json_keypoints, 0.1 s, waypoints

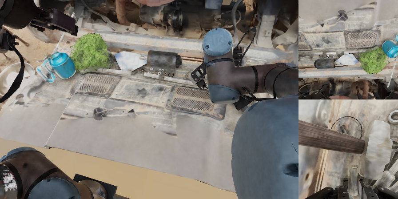R 572 -32 52, 29 -7 -95, -94 -21 -27, 21. L 373 360 445, 47 -2 -88, 2 100 0, 87. Camera 76 2 787, 41 24 -88, 27 -95 -13
{"right": {"points": [536.8, -23.7, 166.9, 591.3, -27.4, 58.1, 552.4, -35.9, 46.8]}, "left": {"points": [316.5, 361.7, 551.3, 373.8, 413.5, 444.9, 371.2, 306.3, 445.4]}}

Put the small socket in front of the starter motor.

{"right": {"points": [535.5, -23.0, 166.7, 590.1, -26.9, 58.0, 551.7, -35.6, 46.7]}}
